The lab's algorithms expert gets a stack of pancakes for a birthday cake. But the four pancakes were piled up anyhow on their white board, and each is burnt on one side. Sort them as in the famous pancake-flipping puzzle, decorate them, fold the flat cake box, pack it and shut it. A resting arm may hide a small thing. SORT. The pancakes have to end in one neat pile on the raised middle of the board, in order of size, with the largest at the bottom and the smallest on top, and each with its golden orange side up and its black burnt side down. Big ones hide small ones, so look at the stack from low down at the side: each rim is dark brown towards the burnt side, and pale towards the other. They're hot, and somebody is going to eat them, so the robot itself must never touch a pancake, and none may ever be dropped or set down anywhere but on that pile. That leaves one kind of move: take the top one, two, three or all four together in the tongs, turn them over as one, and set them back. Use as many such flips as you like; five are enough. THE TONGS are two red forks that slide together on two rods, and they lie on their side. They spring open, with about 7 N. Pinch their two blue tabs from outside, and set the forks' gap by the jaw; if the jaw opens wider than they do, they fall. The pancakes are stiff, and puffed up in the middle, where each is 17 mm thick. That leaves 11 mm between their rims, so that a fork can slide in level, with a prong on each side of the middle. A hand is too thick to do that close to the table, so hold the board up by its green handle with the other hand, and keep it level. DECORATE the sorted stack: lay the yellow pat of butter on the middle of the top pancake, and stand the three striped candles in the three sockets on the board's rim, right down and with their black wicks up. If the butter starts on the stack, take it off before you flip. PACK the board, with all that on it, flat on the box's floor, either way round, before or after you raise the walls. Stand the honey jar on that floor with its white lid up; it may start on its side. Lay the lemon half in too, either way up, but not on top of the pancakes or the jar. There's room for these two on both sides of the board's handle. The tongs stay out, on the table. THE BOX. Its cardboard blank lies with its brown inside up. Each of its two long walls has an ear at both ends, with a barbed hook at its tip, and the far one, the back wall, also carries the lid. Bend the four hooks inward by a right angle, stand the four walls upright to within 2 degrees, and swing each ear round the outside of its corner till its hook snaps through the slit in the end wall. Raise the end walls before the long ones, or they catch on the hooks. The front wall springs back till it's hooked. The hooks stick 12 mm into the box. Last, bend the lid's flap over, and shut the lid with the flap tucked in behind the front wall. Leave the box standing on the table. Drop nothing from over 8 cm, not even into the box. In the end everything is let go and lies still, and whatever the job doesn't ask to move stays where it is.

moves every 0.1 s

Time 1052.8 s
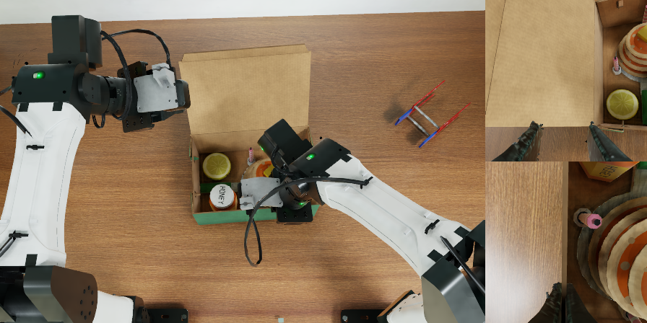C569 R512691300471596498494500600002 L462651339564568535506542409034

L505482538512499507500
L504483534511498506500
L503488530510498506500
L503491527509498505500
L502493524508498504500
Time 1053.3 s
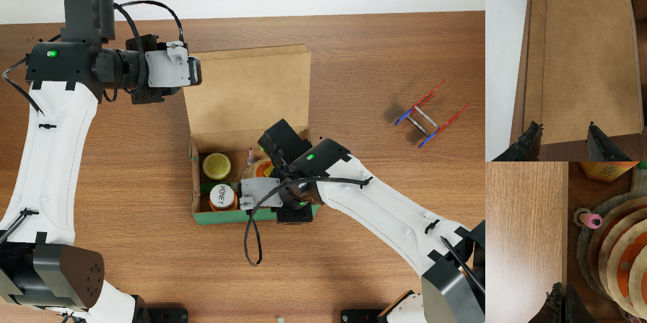C569 R512691300471596498494500600002 L465647350560567543501553415034

L501494521507498504500
L501493518507499503500
L501493516506499503500
L500493514506499503500
L500493511505499502500
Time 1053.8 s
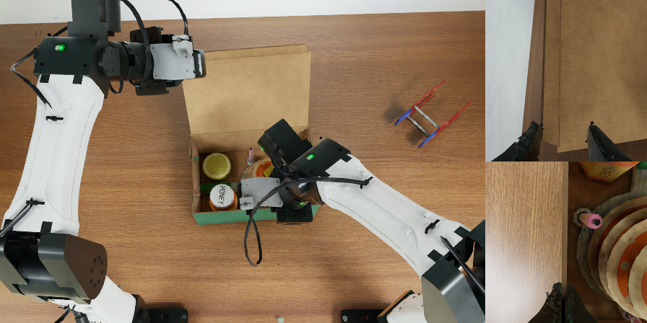C569 R512691300471596498494500600002 L466647355559566546500557418034

L499493509504499502500
L499496506503498502500
L499498503502498501500
L498499501501498501500
hold
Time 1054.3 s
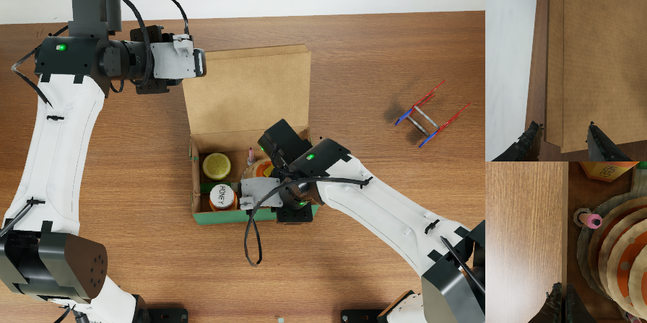C569 R512691300471596498494500600002 L466647355559566547500557418034

L498499501
L498499501
L498498501
L499498501
L499498501
L498498501
L498498501
L498498501
L499498501
L499498501
L499498501
L499498501
R501500501 L504499508502498501500
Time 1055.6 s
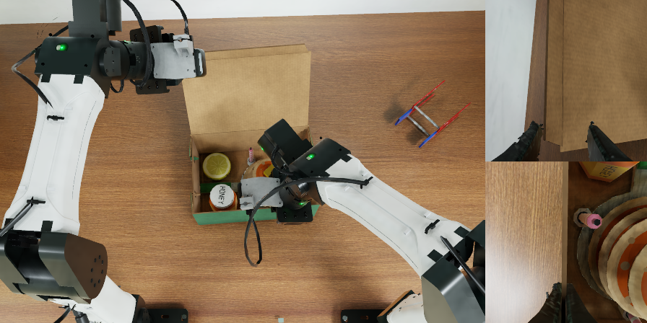C569 R512691300471596498494501600002 L466647356558566547501558418034

R502500502 L510499515503498501500
R502500502 L514504518501498501500
R502500501 L514509519500497501500
R501500501 L513509521500496501500
L513507520500496501500
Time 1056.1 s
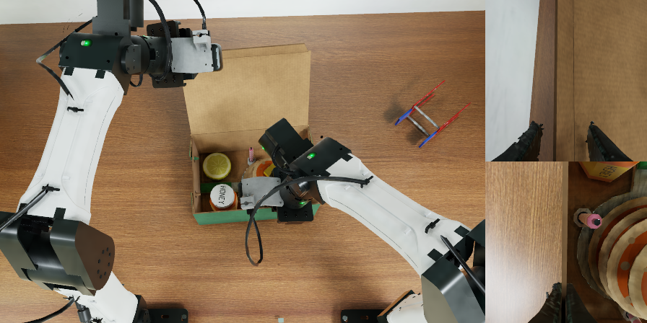C569 R513691300471596498493501600002 L472650361556567549500559419034

L508503515500497500480
L503500511501498500480
L500496508502498500491
L500495507
L500495506
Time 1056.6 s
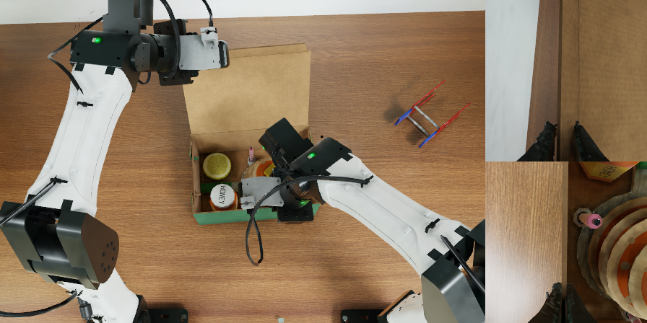C569 R513691300471596498493501600002 L473651362555567549501558419015

L500496505
L500494496507500501494
L500492488512500501494
L499491483511501502500
L499492483514501502492
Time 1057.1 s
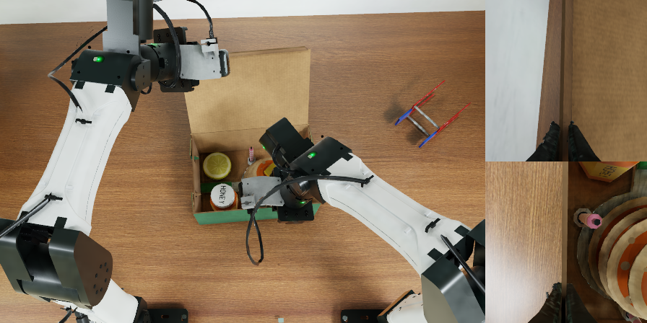C569 R513691300471596497493501600002 L474651360555561556502567426006

L499496487518501502493
L499499489520501503500
L499498491521500504500
L499498492521500504500
L499498492521500504500
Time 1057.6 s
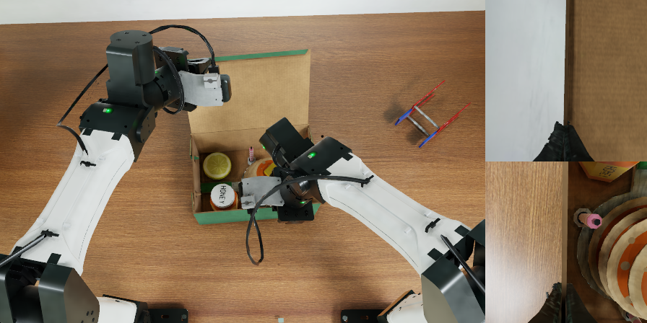C569 R513691300471596498493501600002 L474652358555543572500586449003

L499497492520500504499
L499497492520500504499
L499497493520500504499
L499497494520500504499
L499496494513500503499
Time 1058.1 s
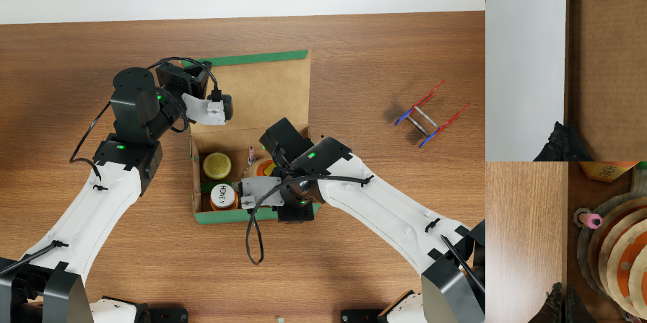C569 R513691300471596498493501600002 L474653356554523581498597475003

L499495495506500503499
L499497497
L499500500501500502499
L499503501500500501499
L499503501
L499503501
L499503501
L499503501
L499503501
L499503501
L499503501
L499503501
L499503501
L500503500
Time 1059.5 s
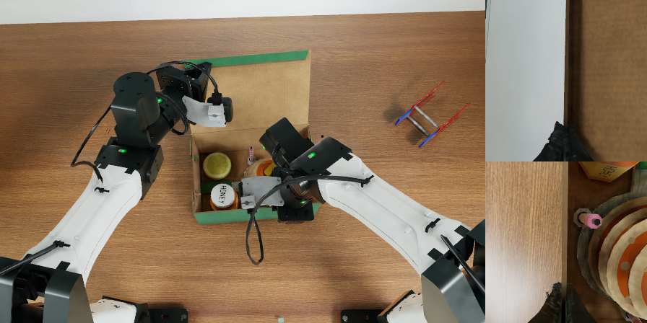C569 R513691300471596498493501600002 L474653355554521582497597477002

L500503500
L500503500
L499503500
L499503500
L500501500
L500499501500500500499
L500499501500500500529
L500499501500500500529
L500499501500500500517
L499497500
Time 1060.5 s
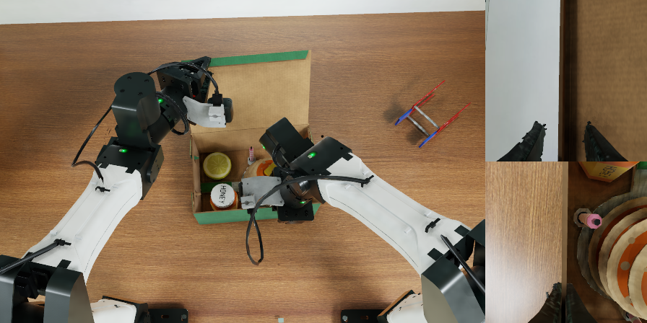C569 R513691300471596498493501600002 L474654356554521581496597477030

L500497500
L500497500
L500496500
L500495501
L495490491
L489485481501501499500
L486481474
L485477473504501499500
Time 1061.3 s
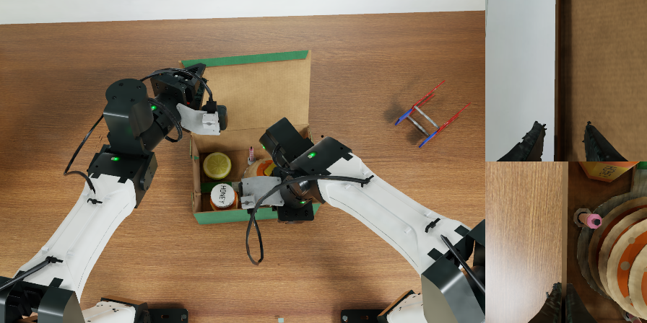C569 R513691300471596498493501600002 L471653351554523581495597476030

L489470483498501494524
L492463493492501489524
L494456502488501484512
L495449505488500481500
L495459503485501480500
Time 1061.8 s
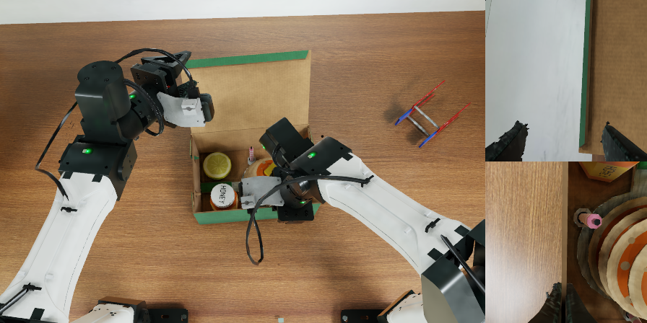C569 R513691300471596498493501600002 L467644349556530577505592460054

L495469502482501480500
L495474501482501479500
L496473500483501479500
L496476499482501479500
L497478500482501480500
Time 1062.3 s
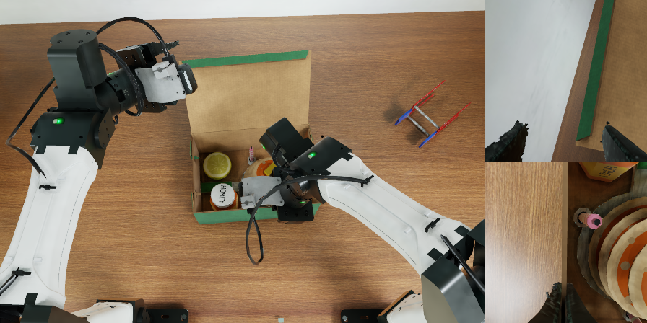C569 R513691300471596498493501600002 L464641350563538568524574437054

L497481500482502480500
L497483500482502480500
L496486499482501480500
L497488499482501480500
L496491499482501480500
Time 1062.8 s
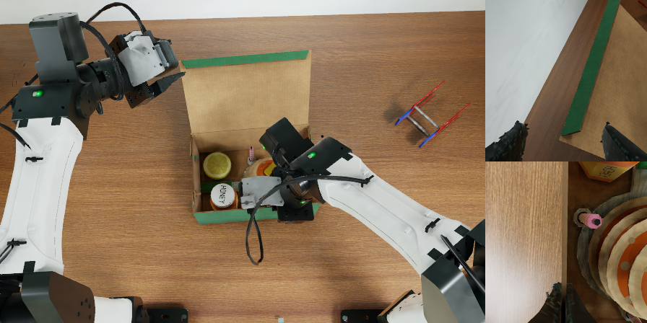C569 R513691300471596498494501600002 L461642351571541558537548420054

L496494500482502481500
L496497500482502481500
L496498500482502481500
L496501500482501480500
L495502501482501480500
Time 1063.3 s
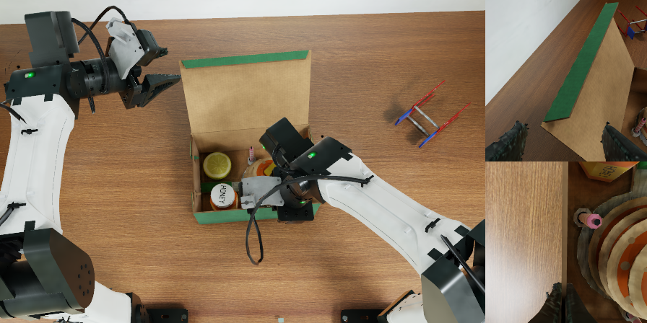C569 R513691300471596498494501600002 L458649352579539547544516412054

L495506500481501480500
L495508501481501481500
L495512501482501481500
L495512501484501482500
L496507500487501485500
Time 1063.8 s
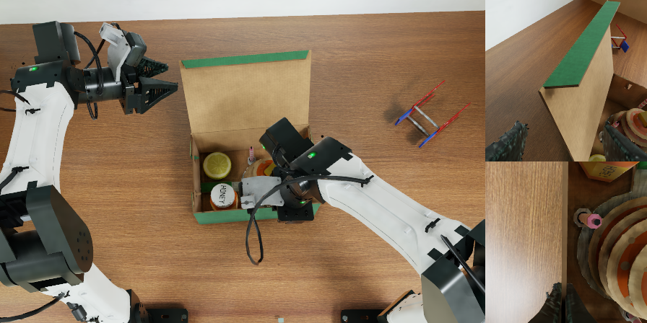C569 R513691300471596498494501600002 L456660353587533537544484412054

L497506498489501488500
L498504498492501490500
L497503499494500491500
L497502499495500492500
L498503499495500493500
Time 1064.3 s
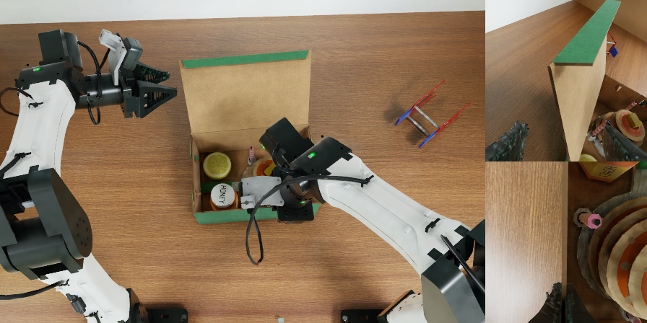C569 R513691300471596498494501600002 L455665352589529534542472413054

L498505498494500493500
L498505498494500493500
L498504498494500494500
L498501498496500495500
L498498498498500496500
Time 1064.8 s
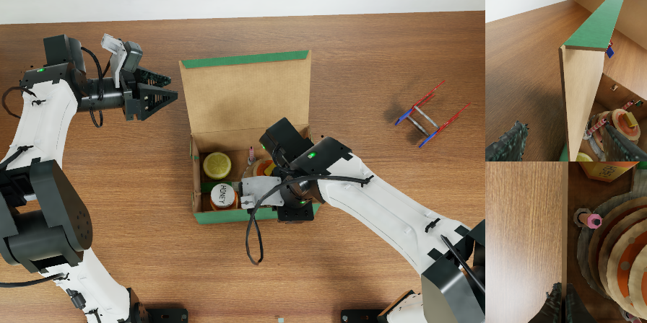C569 R513691300471596498494501600002 L455668352590528532541466415054

L499497499499500498500
L500499499500499499500
hold
L501498498
L500494498
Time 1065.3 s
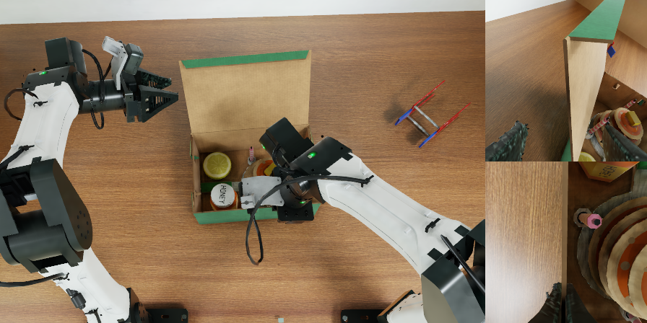C569 R513691300471596498494501600002 L455670352590528532541467415054

L500493498
L500492498
L500492498
L500492499
L500492499
L500492498
L500492498
L500492499
L500492499
L500492499
L511495503
L521497508
L531500508496499499500
L538499507494500499500
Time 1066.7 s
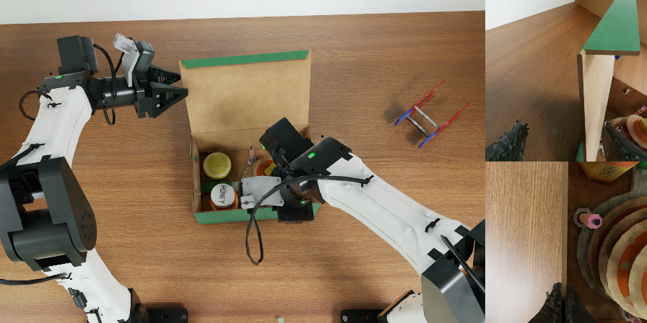C569 R513691300471596498494501600002 L461672356590527533541471413054

L529493494497501500465
L518488482501503501465
L508485476510506502480
L505484475517510503500
L505486473522514504495
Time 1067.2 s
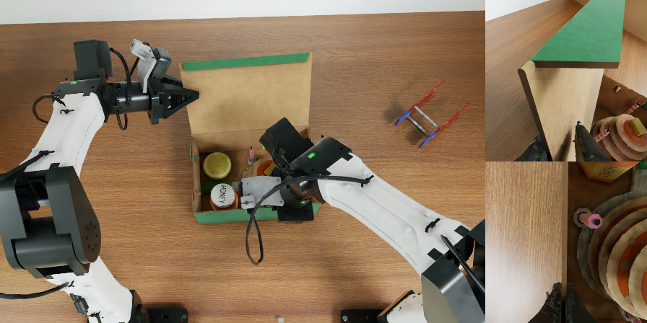C569 R513691300471596498494501600002 L466672351591529528536473411016

L505484473525517504500
L505482482524514502500
L504480488526513502500
L505481488523513502500
L505482488521513501500
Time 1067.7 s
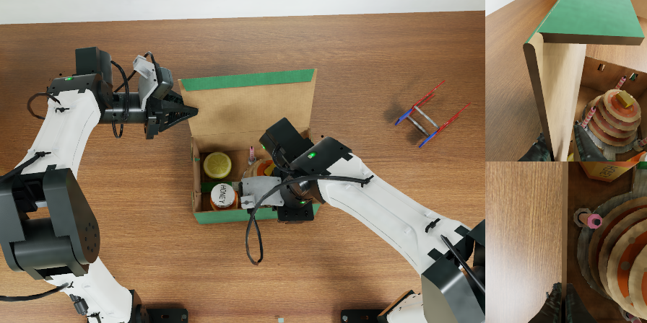C569 R513691300471596498494501600002 L466672344593531519523490403014

L505483494519510500500
L505484495517509499495
L505485494515509500495
L505486494515509500500
L505487493514509500500
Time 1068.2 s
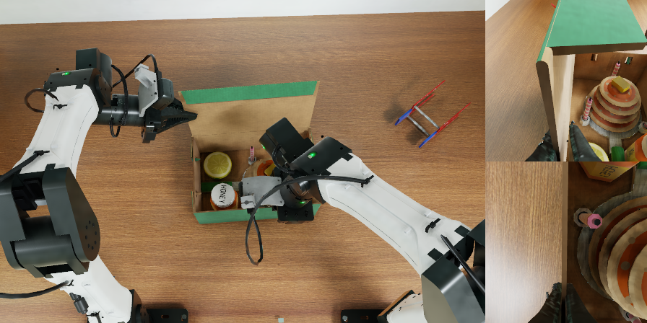C569 R513691300471596498494501600002 L466671341593533514513505401009

L506487495511507499500
L506487498509505498492
L506487499506504498492
L506488499504503497500
L506488500503502497500
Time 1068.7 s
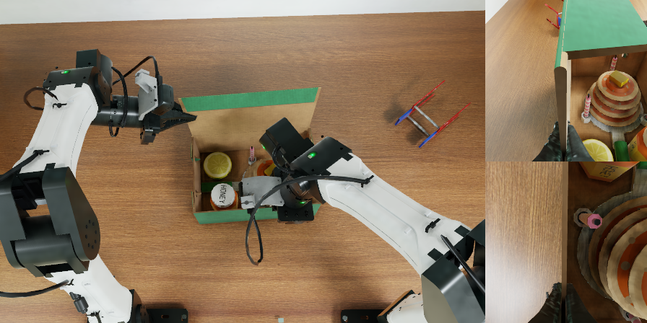C569 R513691300471596498494501600002 L466671340593534513509511401003

L506488500503502497500
L506488500503502497499
L506488500503502497499
L506488500503502497499
L506488500503502497499
L506488501502502497499
L505488501502501497499
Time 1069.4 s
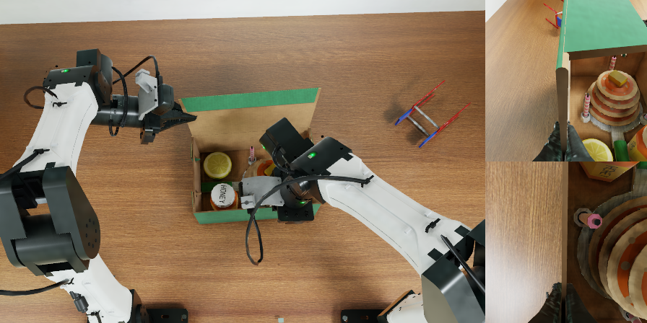C569 R513691300471596498494501600002 L466671340593534512508511401003

L505488501503501497499
L505489501502501497499
L505489501502501497499
L505488501503501497499
L505489501503501497499
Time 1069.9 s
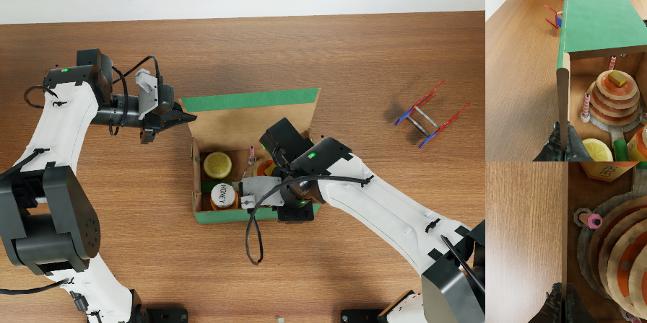C569 R513691300471596498494501600002 L466671340593534512508511401003

L505489501502501497499
L505489501502501497499
L505489501503501497499
L505489501503501496499
L505489501502501496499
R500500500500500500525 L505489501502501497499
R500499500500500500525 L505489501503501497499
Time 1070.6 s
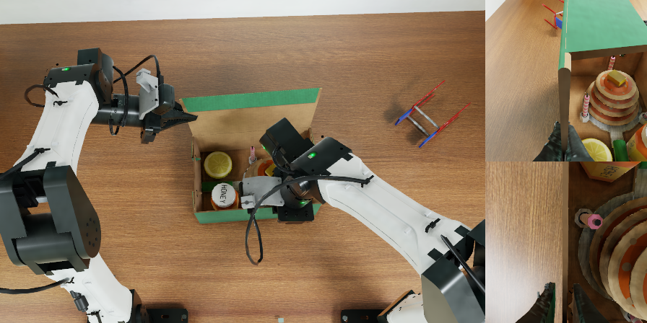C569 R513692300472596498495501600018 L467670340593534511507512401003

R499497502501499501515 L504490501502500496499
R497495503 L501491501501499497499
R498480507502498503500 L501491501501499496499
R499466511503498505500 L501491501501499496499
R495462516505498507500 L501491501501499497499
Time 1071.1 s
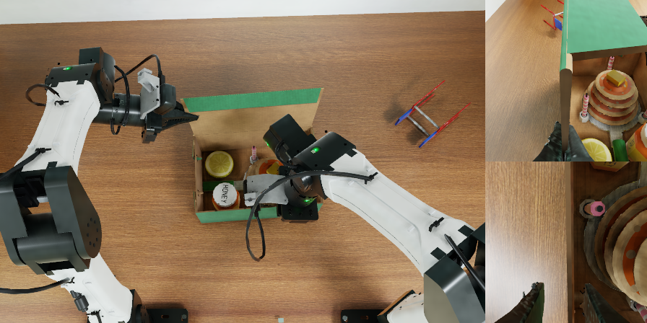C569 R515689301474596496498504600026 L467670340593534510507512401003

R494455512507497508500 L501491501501499496499
R498449503506496507500 L501491501501499496499
R497452503507496508500 L501491500501499496499
R497458495507503507500 L499499494507499499499
R501466482504511503500 L497507488514498501499
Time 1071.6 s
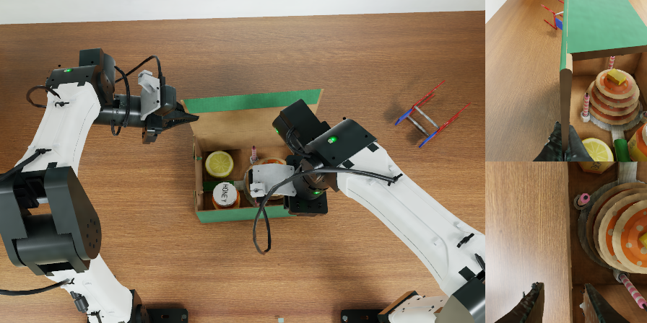C569 R518678300473596498501502600026 L467671339593534512507516402003

R501468476503518502500 L498508481519499501499
R500471475503522501500 L498509479520499502499
R502476475502525500500 L498511479521499502499
R504479475501527500500 L497513479521499502499
R502474477502528502500 L497515480520499502499
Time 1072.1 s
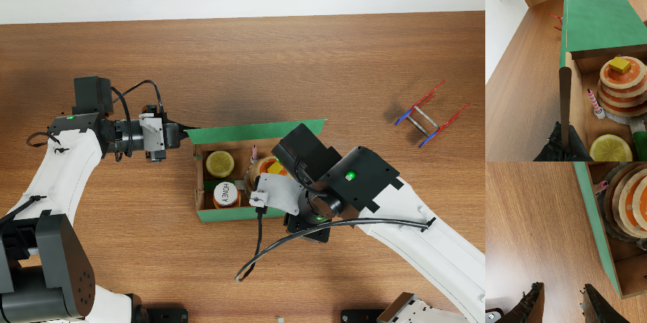C569 R519669288475597506529501596026 L468672333593530523506548413003

R500468479503528503500 L497517480520499502499
R500469480503527503500 L497520481520499502499
R499469482504527504500 L498521481519499502499
R498474491505520504500 L497522483517499502499
R497479498505512505500 L497523484516498502499
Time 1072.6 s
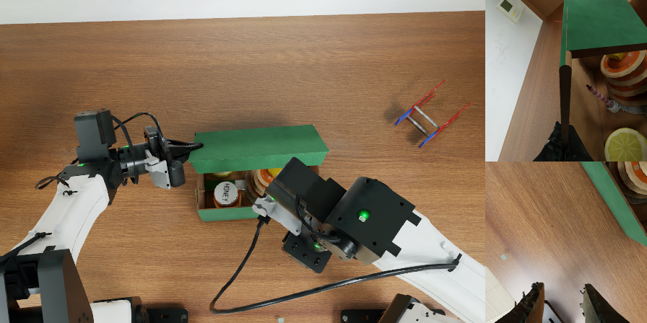C569 R519663278481597512556501583026 L469676327592522531504575434003

R498491502504506502500 L496524485515498502499
R499500501503501500500 L496524485513498502499
L496524487511497501499
L495524488511497501499
R498496500502498501500 L495524489509497501499
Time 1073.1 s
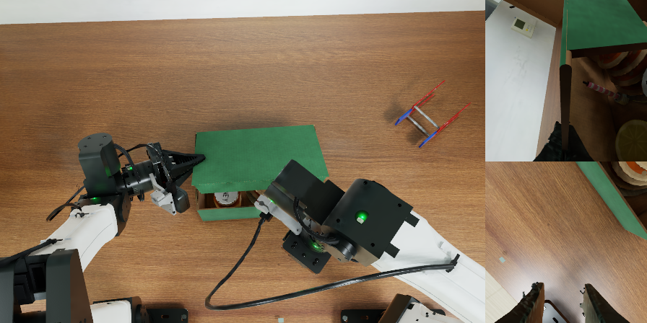C569 R520664278483598513561500579026 L470681322592515535502591458003

R497496499502497501500 L495524491507497501499
R490490512502497504474 L495523491507497501499
R483484524503497506474 L495523491506497501499
R482483523503497507494 L495520492502497500499
R480484529503496507500 L495516494498497500499
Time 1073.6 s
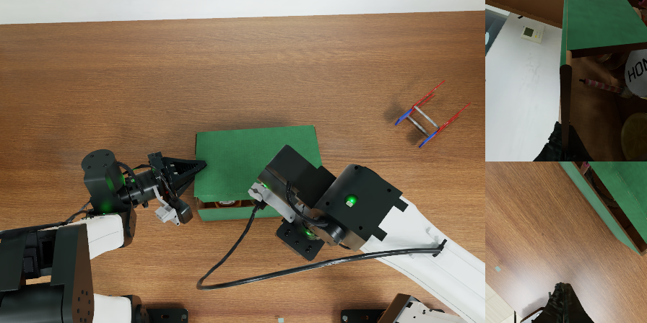C569 R518663284483598514561499579000 L470684321592510537501596474003

R479486533503496506500 L495514495495497500499
R477489535502496505500 L495513495495496500499
R477490536502495505500 L495513495495496500539
R476489539502495505500 L495513495494496500539
R478488537503495506500 L494512496495496500522
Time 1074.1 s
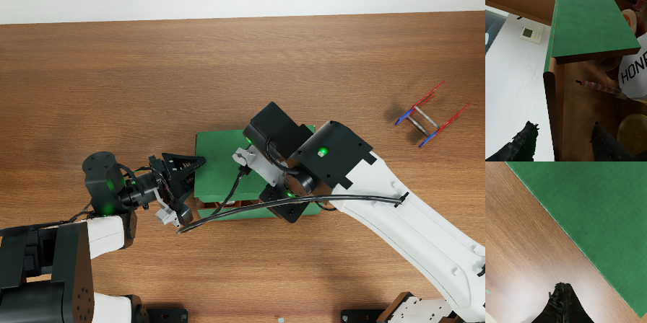C569 R511664298483598514562500579000 L470685320593510537501596473040

R480490533502495505500 L493505497495495500500
R481489530502495505500 L491499495495494501500
R485489521502496504500 L485494491495490502500
R490490511501496504500 L480491489497486504500
R493489505502496504500 L482496494499487504500
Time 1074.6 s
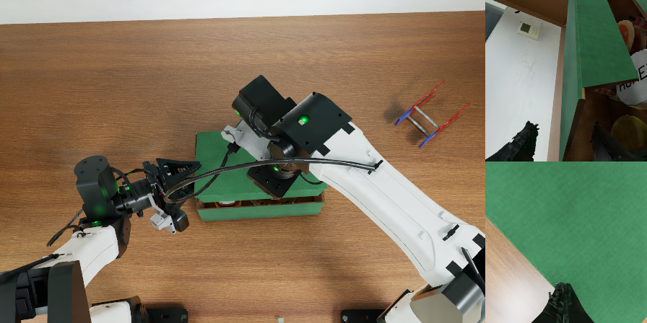C569 R507664306483598514561500579000 L468681316591512540501595468040

R495492502502497503500 L482499496500486505500
R496496500502497502500 L481504496496485505500
R498498498501497500500 L481502495497485505500
R499499498 L484503500499488505500
R499498499 L485507501498489504500
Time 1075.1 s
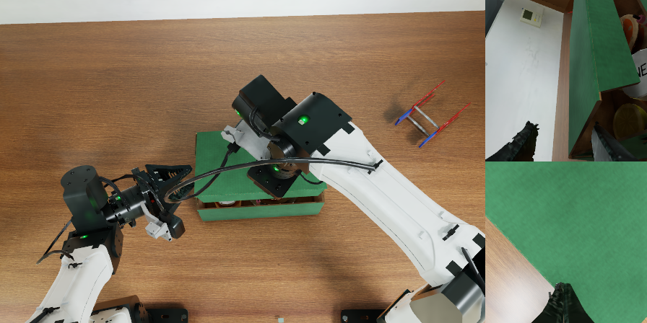C569 R507664306483598513561500579000 L464678312587516547501595468040

R499498499 L485508500497489504500
R498497499 L484506499497488504500
R498497499 L484505499498488504500
R498497499 L484505500497488504500
R498497499 L486507500497489504500
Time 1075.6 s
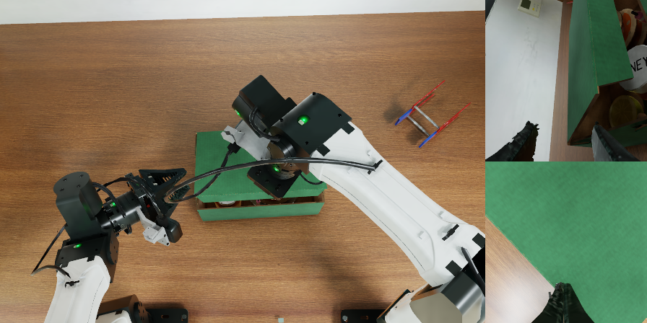C569 R508664306483598513561500579000 L462677310584518551500594466040

R498497499 L488508502498491503500
R498497499 L489508504498492503500
R498497499 L489510504497492502500
R498497499 L490509504498492502500
R498497499 L490508504498493502500
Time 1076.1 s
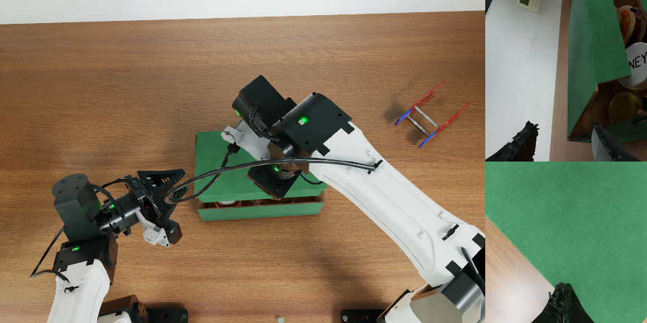C569 R508664306483598513560500580000 L461676310582519553500594466040

R498497499 L490509504498493502500
R499497499 L490509504498493502500
R499497500 L490509504497493501500
R500497500 L491509504497493501500
R500497500 L491509504497493501500
R500497500 L491509504497493501500
R500497500 L491509504497493501500
R500497500 L491509504497493501500
R500497501 L491509504497493501500
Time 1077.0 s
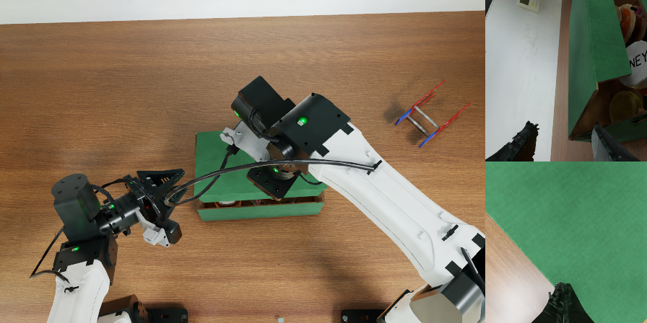C569 R507664306483598513559499581000 L461676310582519554499594467040

R503503505502501503500 L491509504497493501500
R506508510502501505500 L493508502497494501500
R509522511500501502500 L495506501497496500500
R509533511497501500500 L497503501
R506531507496500499500 L498502500
